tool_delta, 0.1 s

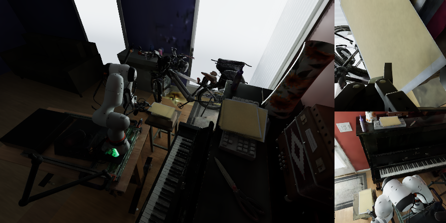R -190 1079 1152, 82 51 26, -49 86 -15, 53. Camera 1102, 0 70 71, 100 0 0

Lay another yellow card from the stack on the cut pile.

R503492504506499499499
